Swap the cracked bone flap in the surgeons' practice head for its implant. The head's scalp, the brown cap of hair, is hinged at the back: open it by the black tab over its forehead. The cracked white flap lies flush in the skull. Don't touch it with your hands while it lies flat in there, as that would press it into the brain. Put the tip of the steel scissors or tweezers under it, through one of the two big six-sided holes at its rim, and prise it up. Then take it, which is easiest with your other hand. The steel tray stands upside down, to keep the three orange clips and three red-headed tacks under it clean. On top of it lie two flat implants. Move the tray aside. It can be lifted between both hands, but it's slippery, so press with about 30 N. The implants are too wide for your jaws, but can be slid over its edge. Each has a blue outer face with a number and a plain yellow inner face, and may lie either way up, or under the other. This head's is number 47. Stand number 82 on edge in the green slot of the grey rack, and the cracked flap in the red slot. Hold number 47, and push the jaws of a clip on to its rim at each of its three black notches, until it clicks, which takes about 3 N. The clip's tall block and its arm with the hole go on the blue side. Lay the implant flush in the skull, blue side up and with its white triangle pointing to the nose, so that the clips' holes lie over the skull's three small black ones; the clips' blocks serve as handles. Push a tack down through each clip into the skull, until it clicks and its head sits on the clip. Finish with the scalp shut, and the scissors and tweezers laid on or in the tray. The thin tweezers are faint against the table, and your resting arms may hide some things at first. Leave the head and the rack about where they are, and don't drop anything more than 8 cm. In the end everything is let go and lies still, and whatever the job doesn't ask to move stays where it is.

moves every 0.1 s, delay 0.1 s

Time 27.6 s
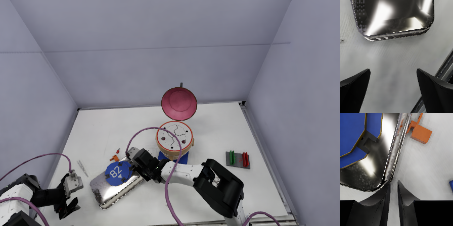C550 R463709333446576538556499583012 L398697300552579533554499416079

R482499474
R484495475500499502500
R487492478500498501500
R497481490499498500500
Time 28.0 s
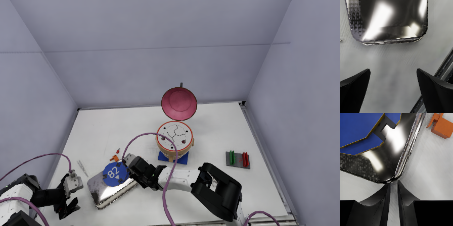C550 R460711325446576536555500584012 L398697300552579533554499416079

R507471501
R511460509499486494540
R508451512499473491540
R497459515499454489540
